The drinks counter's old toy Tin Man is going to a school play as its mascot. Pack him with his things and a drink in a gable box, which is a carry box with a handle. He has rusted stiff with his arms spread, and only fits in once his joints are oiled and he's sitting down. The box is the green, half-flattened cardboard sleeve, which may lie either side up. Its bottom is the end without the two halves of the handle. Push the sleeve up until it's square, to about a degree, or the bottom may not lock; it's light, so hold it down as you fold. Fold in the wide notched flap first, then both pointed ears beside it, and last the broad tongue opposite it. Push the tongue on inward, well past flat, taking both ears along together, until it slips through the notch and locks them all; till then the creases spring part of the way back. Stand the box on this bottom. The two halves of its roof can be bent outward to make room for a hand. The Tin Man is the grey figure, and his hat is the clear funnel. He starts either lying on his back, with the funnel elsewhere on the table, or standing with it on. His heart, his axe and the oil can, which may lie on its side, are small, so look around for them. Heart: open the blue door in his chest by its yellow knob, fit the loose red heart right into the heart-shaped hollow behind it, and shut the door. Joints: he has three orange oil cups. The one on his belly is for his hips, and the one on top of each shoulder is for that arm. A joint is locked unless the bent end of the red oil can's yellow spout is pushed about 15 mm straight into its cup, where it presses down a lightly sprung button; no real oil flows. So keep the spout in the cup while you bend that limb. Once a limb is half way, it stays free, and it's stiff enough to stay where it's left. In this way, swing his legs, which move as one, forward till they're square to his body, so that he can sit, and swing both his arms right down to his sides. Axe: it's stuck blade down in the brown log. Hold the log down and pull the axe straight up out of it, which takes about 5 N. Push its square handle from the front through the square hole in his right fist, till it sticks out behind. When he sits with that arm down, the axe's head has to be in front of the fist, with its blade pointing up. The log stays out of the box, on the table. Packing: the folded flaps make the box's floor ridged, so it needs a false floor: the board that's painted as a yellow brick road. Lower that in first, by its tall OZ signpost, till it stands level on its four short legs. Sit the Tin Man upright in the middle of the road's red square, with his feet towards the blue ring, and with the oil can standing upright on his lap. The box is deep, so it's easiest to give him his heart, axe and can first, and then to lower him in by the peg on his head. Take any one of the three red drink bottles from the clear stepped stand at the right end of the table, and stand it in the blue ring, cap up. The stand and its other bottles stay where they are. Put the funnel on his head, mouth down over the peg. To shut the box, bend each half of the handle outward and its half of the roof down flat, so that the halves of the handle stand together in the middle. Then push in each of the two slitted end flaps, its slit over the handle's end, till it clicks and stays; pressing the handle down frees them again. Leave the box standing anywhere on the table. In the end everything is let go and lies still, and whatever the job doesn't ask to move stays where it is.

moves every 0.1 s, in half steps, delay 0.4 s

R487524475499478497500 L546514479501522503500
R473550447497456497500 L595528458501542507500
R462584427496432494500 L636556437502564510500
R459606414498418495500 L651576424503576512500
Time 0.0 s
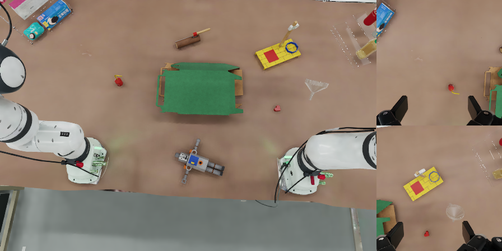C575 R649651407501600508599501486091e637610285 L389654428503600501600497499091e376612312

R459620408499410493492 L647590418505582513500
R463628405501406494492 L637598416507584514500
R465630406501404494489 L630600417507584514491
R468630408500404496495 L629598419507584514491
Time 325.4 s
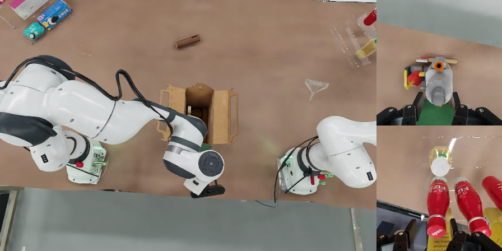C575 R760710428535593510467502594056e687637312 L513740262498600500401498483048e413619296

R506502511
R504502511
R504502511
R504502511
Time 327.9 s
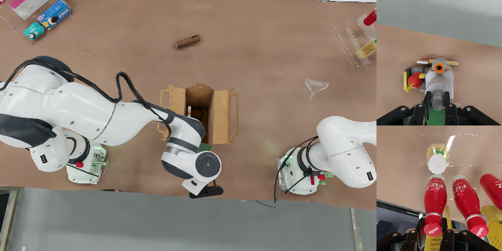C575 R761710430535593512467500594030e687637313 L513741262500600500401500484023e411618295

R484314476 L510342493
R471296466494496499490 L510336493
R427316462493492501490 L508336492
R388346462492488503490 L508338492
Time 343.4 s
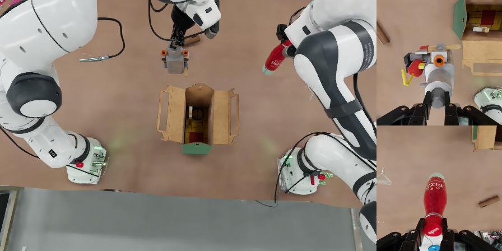C575 R579650359505593537401501513030e624625232 L488665367472596500499499400023e406620313

R493502512e524486515 L529554533508492501490
R491500511e526486516 L528560530509490500490
R492500509 L523554527508490501490
R492500509 L521558527508490501490
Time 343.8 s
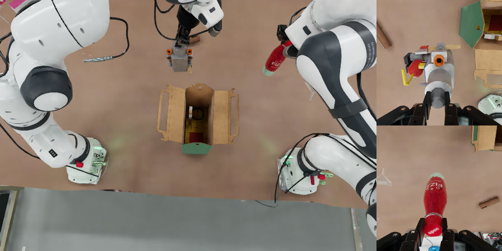C575 R579650359505593536401500513030e627623233 L492676373472596498501498400023e410623318

R492500509 L521560527510490502490
R493500510 L520556524511490500490
R493498510 L519560521510490502490
R493498510 L518562519510490502490
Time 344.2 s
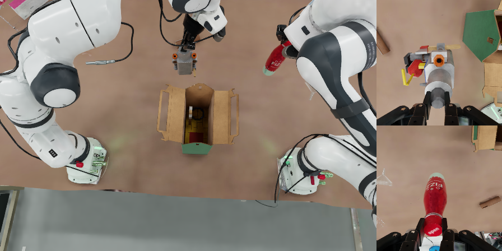C575 R579651359505593536401501513030e629622234 L496688376472596497504498400023e413626321

R493498510e517492512 L516556518510492502490
R493498510e519492511 L515560515510492502490
R492498509 L513564515510492502490e509514515
R490500509 L512558512510492502490e507512514
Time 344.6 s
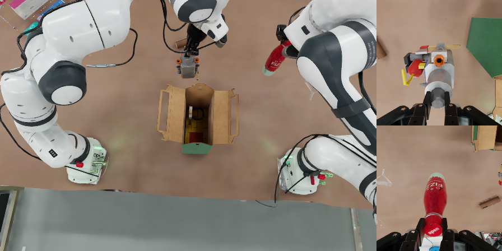C575 R579651359505593536401501513030e630622234 L499701378472596496508498400023e415628323

R492500509 L510562511508492501490
R492500509 L511560509509492500490
R493498510 L511556509509494500490
R493498510 L508532508509496500490
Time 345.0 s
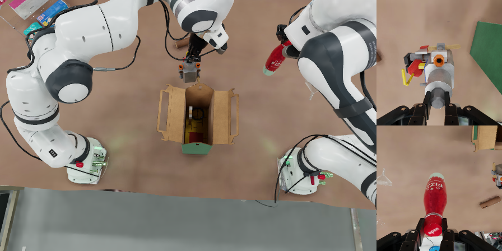C575 R579651359505593536401501513030e631622235 L501714379472596495511498401023e417631325

R495500507 L508522508508496501490
R495500507 L508514508508498501490
R496498505e514494508 L509510510508498501490
R496498505e514494508 L509510510509498500490
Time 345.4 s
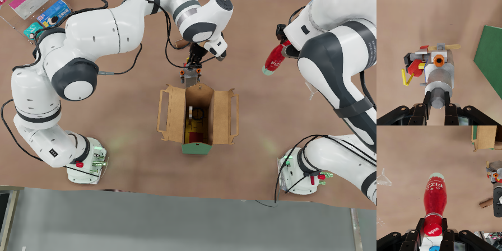C575 R578651360505593536401501513030e631621235 L502726379472596495513498401023e418633327

R496500505 L509506510509498500490
R494500504 L507502510509498500490
R495500507 L507498510508498501490
R495500507 L506496511508498501490
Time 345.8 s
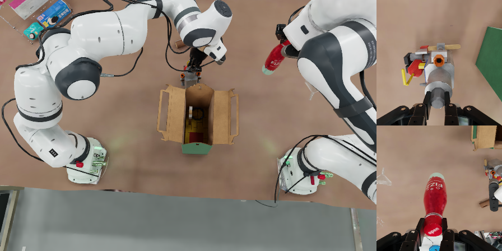C575 R578651360506593536401501514030e632621236 L503732379472596495513498401023e419635328

R495500507 L506496511508498501490
R496500505 L508494512508498501490
R496498505 L507488510508498501490
R497500503 L506484511508498501490
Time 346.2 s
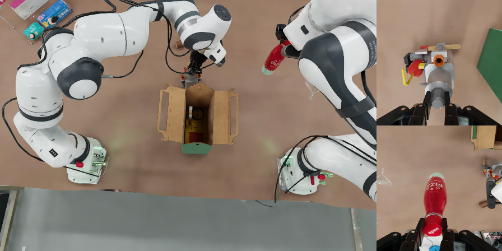C575 R578651360505593536401501513030e633621236 L503735379472596495513498401023e420636329

R498500504 L506480511509498500490
R498500504 L508478512509498500490
R498500504 L506478511509498500490
L504478511508498501490
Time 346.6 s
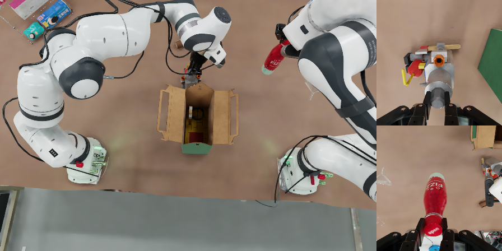C575 R578651360505593536401500514030e633621236 L503737379472596494513498401023e420636330

L504478511508498501490
L504476511508498501490
L504476511508498501490
L504478511508498501490
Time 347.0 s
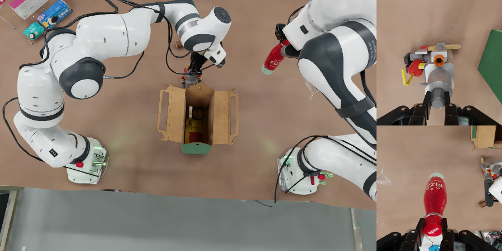C575 R578651360505593537401500514030e633621236 L503737379472596495513498401023e420636330

L504478511508498501490
L504476511508498501490
L504478511508498501490
L504476511508498501490
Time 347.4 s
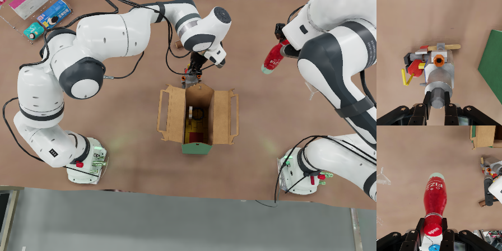C575 R578651360505593537401500514030e633621236 L503737379472596495514498401023e420636330

L504478511508498501490
L504476511508498501490
L504476511508498501490
L504478511508498501490
L504478511508498501490
L504482506510498502490
L505488504513498501490
L506492501514498502490
L505494498516498503490
L505492498514498502490
L505492502513500501490
L504490506511500500490
L503490508510500502490
L505492509510498502490
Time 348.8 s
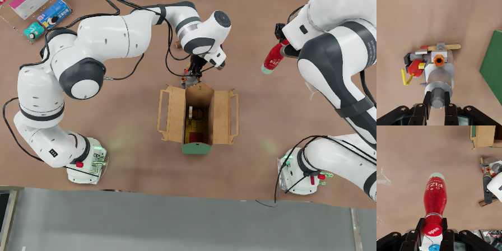C575 R578651360505593537401500514030e633621236 L503740378472596497514501401023e420636329

L505498509510498502490
L502504510510498502490
L502510510508500501490
L502508510508500501490
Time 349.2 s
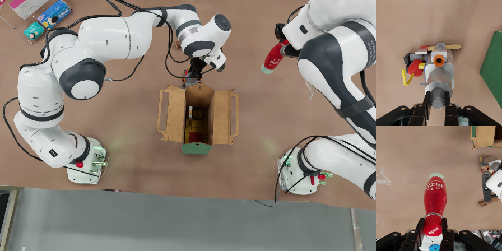C575 R578651360505593537401500514030e633621236 L503741377472596498514502401023e421636329

L502508510508500501490
L502508510508500501490
L502508510508500501490
L502508510508500501527
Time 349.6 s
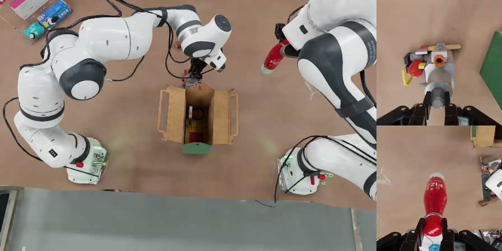C575 R578651360505593537401500514030e633621236 L504741377472596498514502401023e421636329

L502508510508500501527
L501508512508500501527
L503506508506498501519
L501504507504498500510
L502502505
L502502505
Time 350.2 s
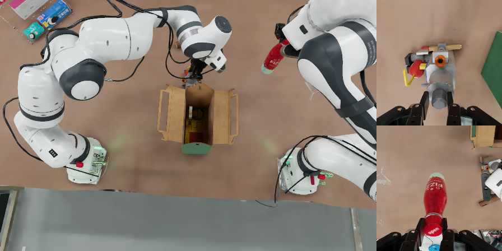C575 R578651360505593537401500514030e633621236 L504742378472596500514504401040e421636329

L500500504
L500500504
L500500504
L500500504
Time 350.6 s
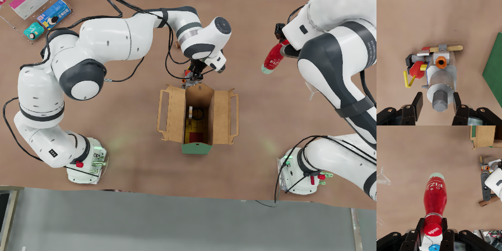C575 R578651360505593537401500514030e633621236 L504743378472596500514504401050e421636329

L500500504
L500500504
L507470503
L515442500
R468498484 L522414499
R436496468 L522394494
R407494453500498500490 L510364491
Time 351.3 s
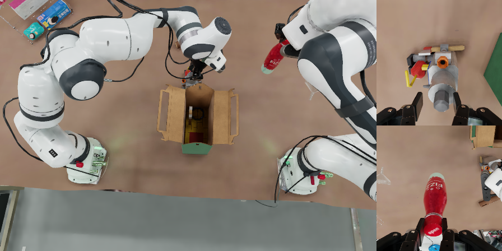C575 R578651360505593537401500514030e633621236 L504742379472596501514506401050e421636329

R390492443 L499342488
R384490441497496503490 L477330479493504495492
R384492441495496502490 L460328467491508485492
R384492445491496500490 L427348442488512477484
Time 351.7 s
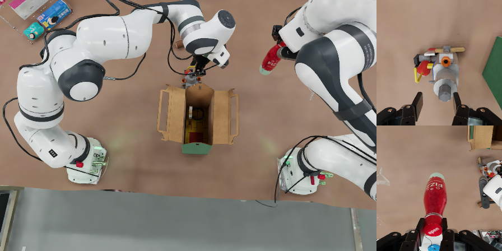C575 R572651358506592538401501513030e633621236 L507731380473596503515508401050e420634327

R386494446489498500490 L395370421488514473491
R384496451488498501490 L367404400491516470483
R382498455488498501490 L351430387495516467491
R383498464489498500490 L339448379496516465481
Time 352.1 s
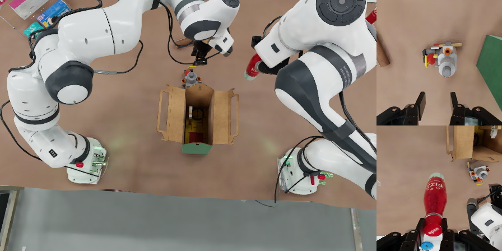C575 R556650349504591542400500510030e631621237 L505706379479598503514507401040e412627321

R382500470489500500490 L333458377498516464486
R381500477489500500490 L334460380501514463481
R384500482490500498490 L339458384502514460487
R385498484490498498490 L346456383503514458487
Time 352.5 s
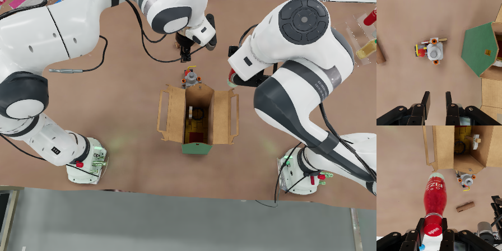C575 R539650342502591542400499507030e627619241 L490692366495600499508500400023e392614303

R386496487490498498490 L353454381501516457492
R420490493490500498490 L359454379502516455500
R457486499489502500490 L364454377502518455500
R488482503489502500490 L405468402501514468500
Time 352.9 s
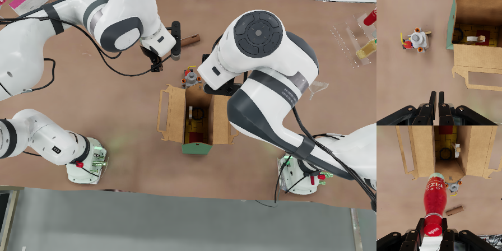C575 R521652338501591542400499505030e620616250 L468685351511599498503498400004e368612276

R501482503490502498490 L446482428501512478500e419578425
R505486498493502497490 L483494453499510487500
R506488496495504498490 L502500470496510494500
R508490497495504496490 L509500480493510497500
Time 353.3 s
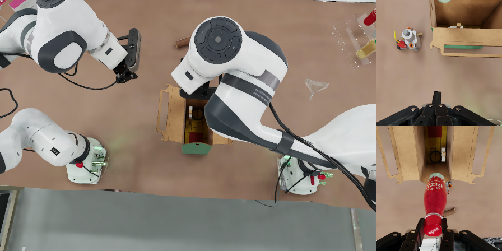C575 R510653337500592540400498504030e615615258 L447678338529596500498500400000e347623255

R508490497495504496490 L511496485495508498500
R508492497495502496490 L511494485495508498500
R507490499495502498490 L511492485495508498500
R509490500495502498490 L511492485495508498500
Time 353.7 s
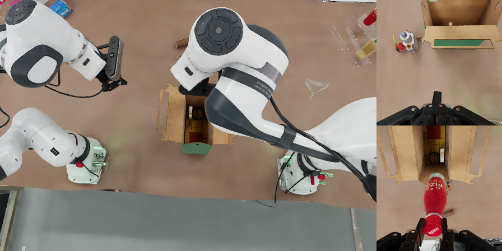C575 R510652337500592539400498504030e615614260 L444678334533595502497503400000e339631247

R509490500495502498490 L511492485495508498500
R509490500495502498490 L511492485495508498500
R509490500495502498490 L511492485495508498500
R509490500495502498490 L510494487495506498500
R507492499 L507494490496504498500
R503496499 L504494495
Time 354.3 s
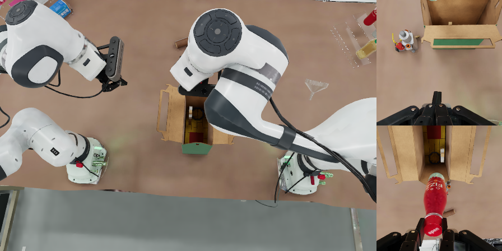C575 R510652337500592539400498504030e615614261 L444678334533594501497502400000e339631247

L503494497
R497502497 L503494497
R498502495 L502494496
R500502496 L502494496
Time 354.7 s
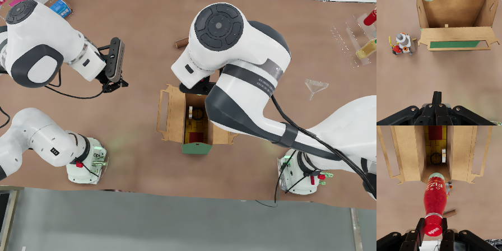C575 R511651338501593538400499505030e615614261 L445678333534594499495501400000e339631248

L502494496
L502494496
R506516496 L502494496
R513530495502500496490 L503494497
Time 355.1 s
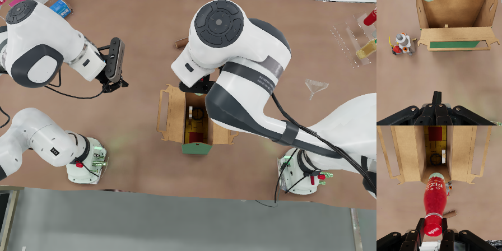C575 R511651337501593537400499505030e615614262 L445678333534594499495501400000e339631248

R520544494 L503496499
R525552493
R518570495
R509584500
R505568504505498502490
R504574506505498502490
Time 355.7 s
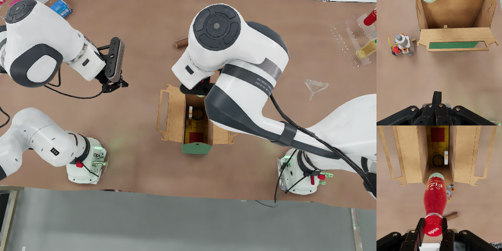C575 R513655336504593536400502506030e616614261 L445677333534594499494501400000e339631248

R504580506505498504490
R500564504505498504490
R503572503505500504490
R501580503505500504490
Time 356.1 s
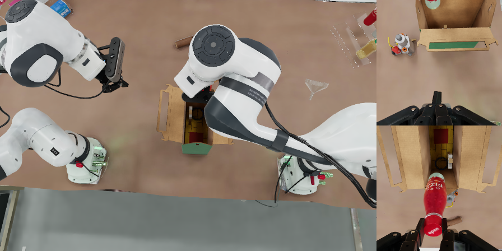C575 R514665336505593537400504506030e617615257 L445677333534594498494500400000e339631248

R499564502504500506490
R500574500504502506490
R500582500504502506490
R499566502504502506490
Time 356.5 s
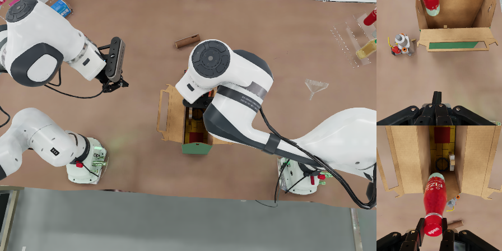C575 R514675336505593537400504505030e617615256 L445677333534594498494500400000e339630248

R502576501505502504490
R501582503504502506490
R500566504504502506490
R499568506505502504490
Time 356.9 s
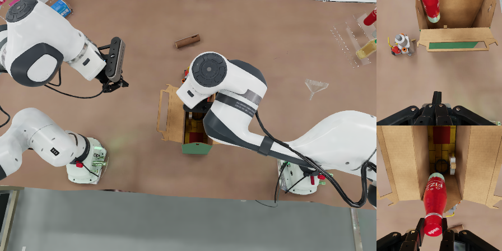C575 R514685336505593537400504505030e617615255 L445677333534594498494500400000e339630248

R499570508
R497578507502502505490
R499582508
R499564508
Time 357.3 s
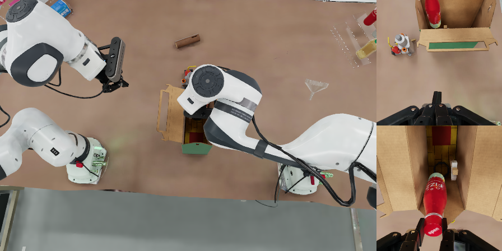C575 R514694335505593537400503505030e616616254 L445677333534594498494500400000e339630248

R499558508
R498552510
R498550510
R500544511
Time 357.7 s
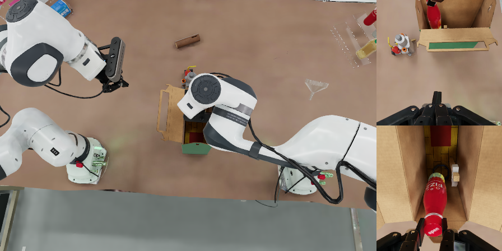C575 R514704335505593537400503505030e614616255 L445677333534594498494500400000e339630248

R500540511
R498534510505500502490
R498532510505500502490
R498530510505500502490
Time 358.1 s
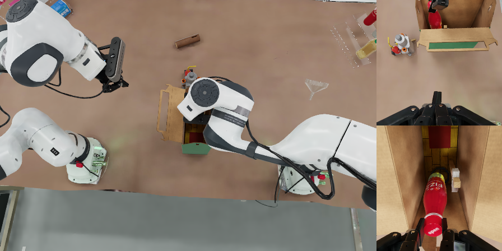C575 R514710335504593536400503505030e613616256 L445677333534594498494500400000e339630248

R497530512
R497530512
R499526513
R501520512
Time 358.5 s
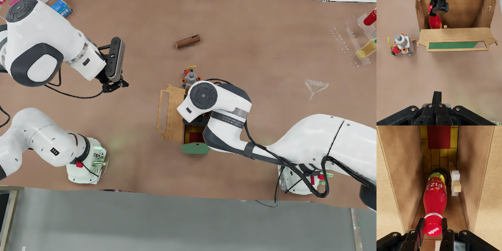C575 R513714335505593537400503505030e612616257 L445677333534594498494500400000e339630248

R502516510
R502514510
R502512510
R502512510
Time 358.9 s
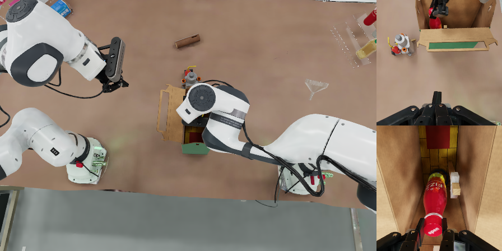C575 R512716335505593537400503505030e611616257 L445677333534594498494500400000e339630248

R502512510
R502512510
R502512510
R503512508
R502508505
R501504503
hold
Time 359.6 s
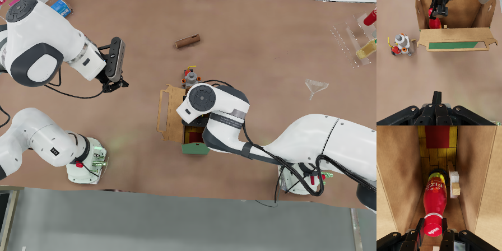C575 R512716336504593538400502505030e611616257 L445677333534594498494500400000e339630248

hold
hold
R498512505501500503490
R496522509502500505490
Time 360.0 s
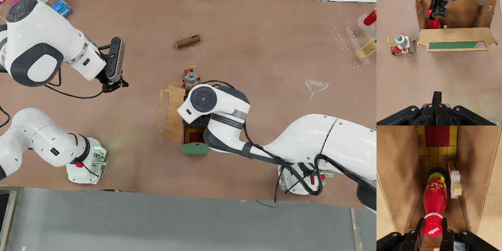C575 R513717336503592538400502505030e610616257 L445677333534594498494500400000e339630248

R499520508
R500514504
R501506503
hold
R499508502
R500516500
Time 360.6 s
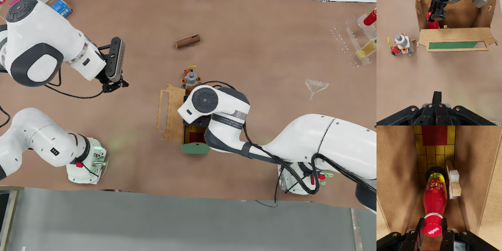C575 R512720337502592539400500505030e610617257 L445677333534594498494500400000e339630248

R500522500
R500524500
R499518502
R501516503
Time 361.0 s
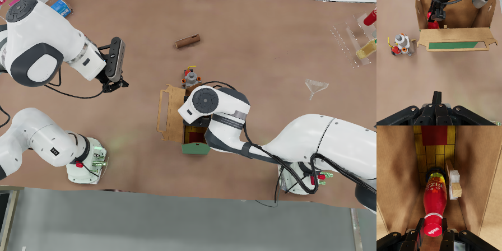C575 R512721337501592539400499505030e610617258 L445677333534594498494500400000e339630248

R501514503
R499514502
R500514500
R500510500
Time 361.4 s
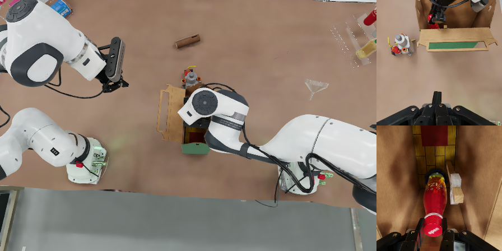C575 R512724337501592539400499505030e608617258 L445677333534594498494500400000e339630248

R499506502
hold
hold
hold
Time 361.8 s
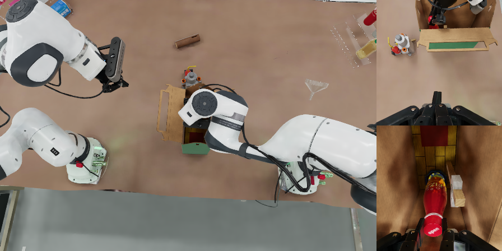C575 R512726337501592539400499505030e608617258 L445677333534594498494500400000e339630248

hold
R499502502500500500516
R500502500500500500516
R502502501500500500516
R503504497500500500509
R506504496
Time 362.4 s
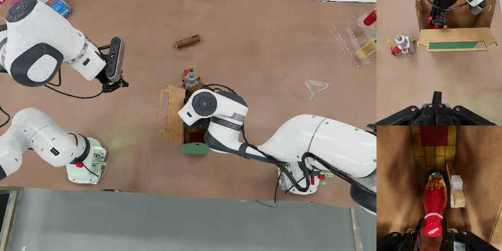C575 R512726337501592539400499505030e607617258 L445677333534594498494500400000e339630248

R506504496
R507504494
R509506495
R509506495
